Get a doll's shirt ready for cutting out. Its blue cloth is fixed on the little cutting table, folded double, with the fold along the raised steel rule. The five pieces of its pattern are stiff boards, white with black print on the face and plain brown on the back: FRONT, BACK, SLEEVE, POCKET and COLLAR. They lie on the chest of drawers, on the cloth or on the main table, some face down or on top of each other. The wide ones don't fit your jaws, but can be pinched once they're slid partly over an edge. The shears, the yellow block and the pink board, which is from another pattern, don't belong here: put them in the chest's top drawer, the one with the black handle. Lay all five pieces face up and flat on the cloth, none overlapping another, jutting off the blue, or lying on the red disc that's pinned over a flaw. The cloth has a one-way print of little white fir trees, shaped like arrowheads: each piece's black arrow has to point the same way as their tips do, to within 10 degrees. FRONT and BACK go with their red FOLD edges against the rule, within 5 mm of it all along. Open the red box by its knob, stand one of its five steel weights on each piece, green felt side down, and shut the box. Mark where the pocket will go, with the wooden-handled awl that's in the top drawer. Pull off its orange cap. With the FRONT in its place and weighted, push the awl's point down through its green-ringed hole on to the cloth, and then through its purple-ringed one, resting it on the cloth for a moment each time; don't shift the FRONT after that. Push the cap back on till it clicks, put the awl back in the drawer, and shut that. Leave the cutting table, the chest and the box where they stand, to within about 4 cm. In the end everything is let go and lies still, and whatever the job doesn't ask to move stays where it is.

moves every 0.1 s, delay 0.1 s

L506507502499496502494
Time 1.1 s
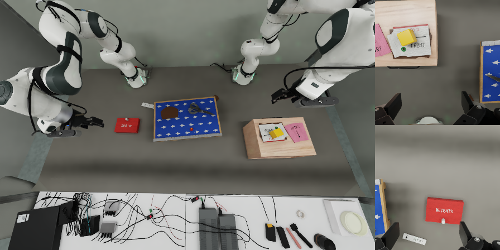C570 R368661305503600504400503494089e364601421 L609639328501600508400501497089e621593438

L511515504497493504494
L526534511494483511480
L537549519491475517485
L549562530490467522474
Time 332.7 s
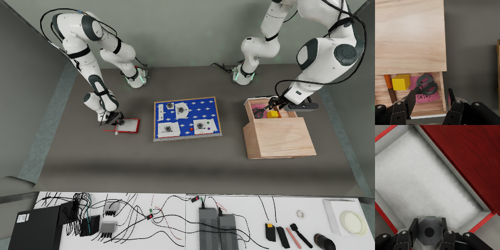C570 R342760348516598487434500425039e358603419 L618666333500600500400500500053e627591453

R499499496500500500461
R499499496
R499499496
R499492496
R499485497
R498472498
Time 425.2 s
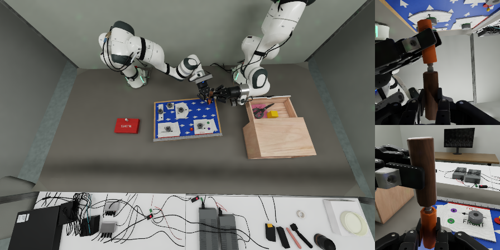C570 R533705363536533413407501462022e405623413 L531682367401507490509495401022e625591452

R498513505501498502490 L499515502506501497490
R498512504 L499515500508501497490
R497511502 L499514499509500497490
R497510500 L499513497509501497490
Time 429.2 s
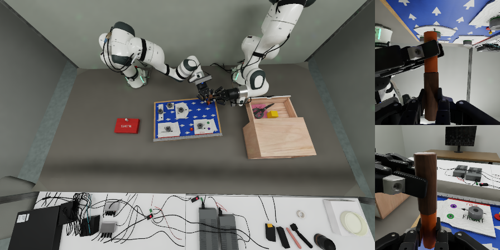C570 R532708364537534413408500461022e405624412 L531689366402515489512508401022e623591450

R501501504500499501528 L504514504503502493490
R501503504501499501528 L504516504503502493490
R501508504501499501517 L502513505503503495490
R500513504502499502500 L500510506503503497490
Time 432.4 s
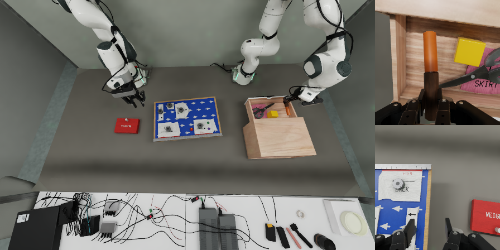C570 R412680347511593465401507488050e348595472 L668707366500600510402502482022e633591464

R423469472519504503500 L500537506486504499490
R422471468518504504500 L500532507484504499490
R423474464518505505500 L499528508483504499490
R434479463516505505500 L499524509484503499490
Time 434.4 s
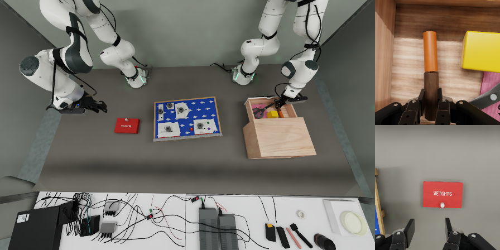C570 R365667332500600500400500499050e354593451 L668728366504598478401502486022e634592465

R500499503
R500499503 L500499498
R500499503 L500498498
R500499503 L500498498
R500499503 L500498498
R500499503 L500498499
R500499502 L500498499
R500500502
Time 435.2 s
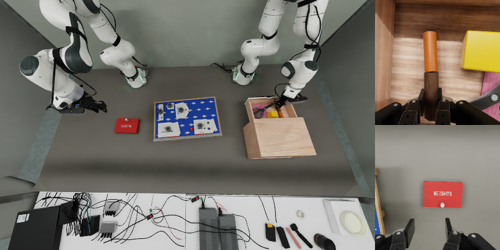C570 R365666332500600500400500499050e354593451 L668729366505598478401502487022e634592465

R500501502
R500501502
R500502501
hold
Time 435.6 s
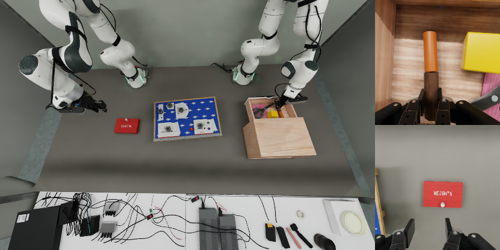C570 R365666332501600500400501499050e354593452 L669729366505597478401502487022e634592465

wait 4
L499502500
L499503500
L499505500
L499507501
L500508501
L500510501
L500509501
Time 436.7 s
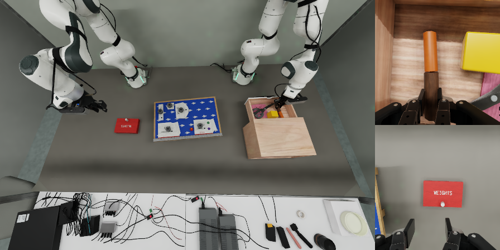C570 R365666333501600500400501499050e354593452 L668729366505598479401502487022e634592464

L501508500
L501506499499499500514
L502505499499499500513
L502505499498499500513
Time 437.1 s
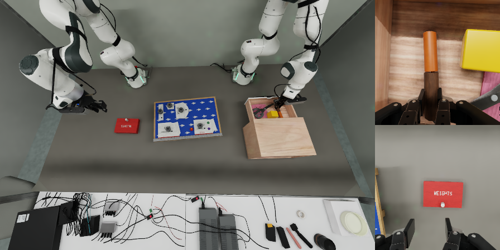C570 R365666333501600500400501499050e354593452 L668730366504598479401502487026e634592463

L502505499498499500505
L501499500
L500492501
L498477502506501501500
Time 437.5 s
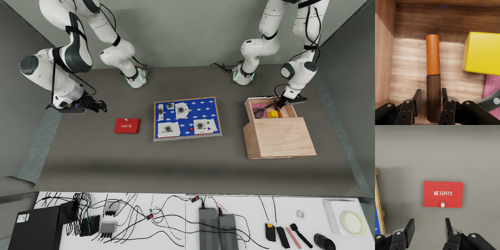C570 R365666332501600500400501499050e354593452 L669730365505597478401502485035e635591463

L498464502512501502500
L497448502524500503500
L497436502532499504500
L487442518533500506492
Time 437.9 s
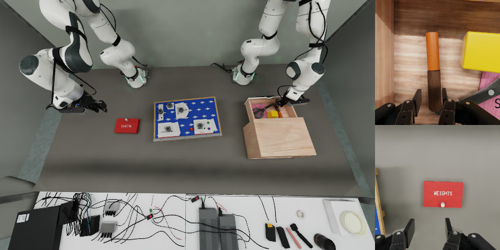C570 R365666333501600500400501499050e354593452 L668724367502600494401501487035e634591464

L479454534532502506492
L470479556525503506483
L465497572518504506490
L464509576511504506484
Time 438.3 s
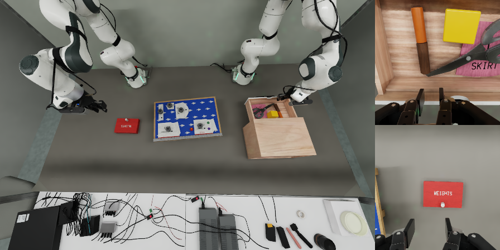C570 R365666333501600500400501499050e354593452 L661712376495597524400498491022e633591464

L462513579505504507492
L472519561496503505492
L483526544490502502500
L495527526489501500500
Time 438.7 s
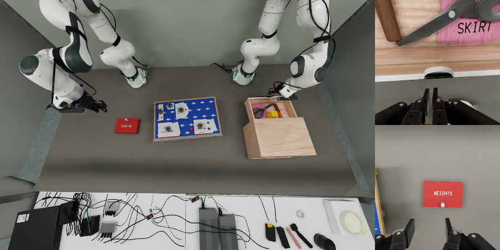C570 R365666333501600500400501499050e354593452 L651718394489594532401491493009e633592472

L502526517491501498500
L506520512495502497500
L509516509497502496500
L510509508499502496500
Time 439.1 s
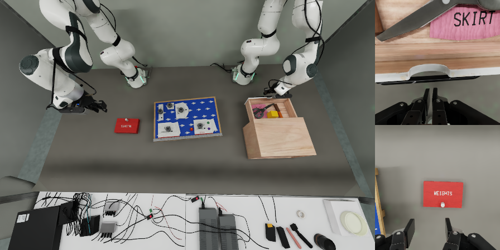C570 R365666333501600500400501499050e354593452 L648726397487596524401488493009e634594478

L511505507500502496500
L512503507500502496500
L512502507500502496500
L512502507500502496500
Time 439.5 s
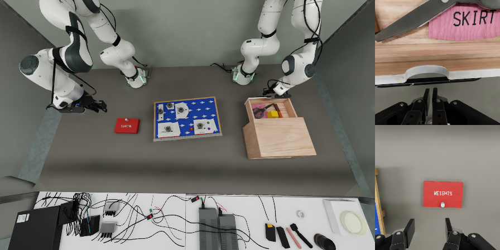C570 R365666333501600500400501499050e354593452 L647728397487596523401488493009e634594478

L512502507500502496500
L510501506500501497500
L506500504
L503499502
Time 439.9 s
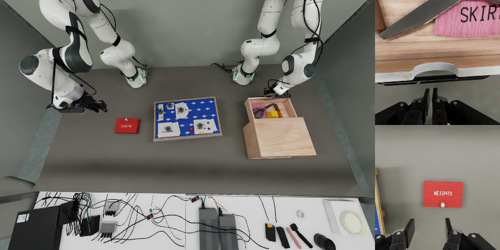C570 R365666333501600500400501499050e354593452 L650728399490597524401491495009e633594478

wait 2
L498498500
L498498500
L498498500
L498498500
L498498500
L498499500
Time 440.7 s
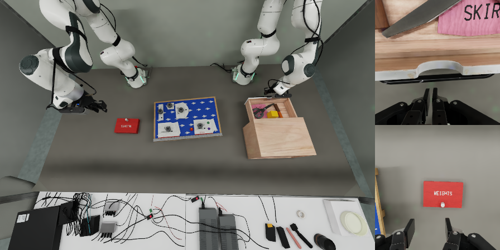C570 R365666333501600500400501499050e354593452 L651728399490597524401491495009e633594479

hold
hold
hold
hold
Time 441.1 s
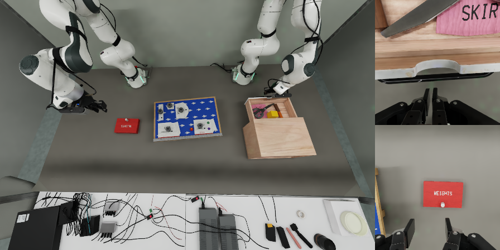C570 R365666333501600500400501499050e354593452 L650728399490597523401491495009e633594479

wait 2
L500499492499500500500
L500499484498500500500
L500498471495501500500
L499498461494501500500
L498498453493500499500
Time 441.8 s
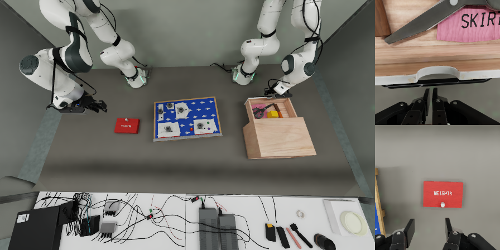C570 R365666333501600500400501499050e354593452 L651728396491598519400492495009e633594479

L499499449492500499500
L500501444492499499500
L500502442492499500500
L501503441492499500500
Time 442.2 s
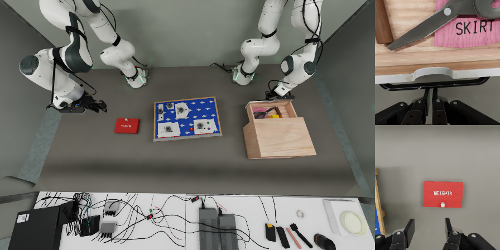C570 R365666333501600500400501499050e354593452 L650726385494599509400494497009e634593477

L501504441492499499500
L502506441492499499500
L503507442492499499500
L503508442493499499500
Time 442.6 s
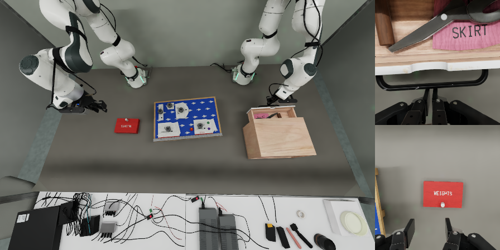C570 R365666333501600500400501499050e354593452 L650725371496600498400495497009e634592470

L504508443493500498500
L504508447494500498500
L505509451495501498500
L505509458
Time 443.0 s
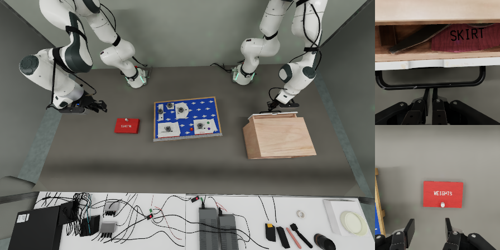C570 R365666333501600500400501499050e354593452 L650725359498599489400497497009e633591461

L505508463
L506508468
L506508470
L506508473
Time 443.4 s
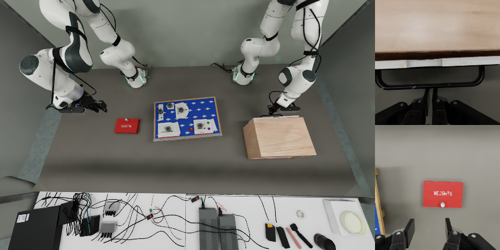C570 R365666333501600500400501499050e354593452 L650726352498599486400498497009e632591455

L506508475
L505508477
L505508478
L505508480
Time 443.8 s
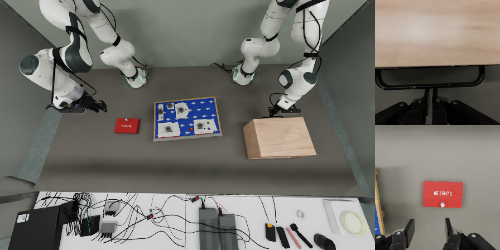C570 R365666332501600500400501499050e354593452 L650726349499599486400498497009e631591451

L505508483
L505508485
L505508486
L505508486
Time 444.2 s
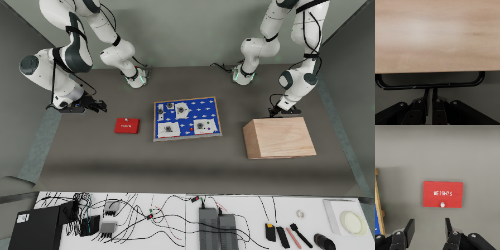C570 R365666332501600500400501499050e354593452 L650726347499599486400498497009e631591450

L505508486
L505508488
L504507490
L503505490
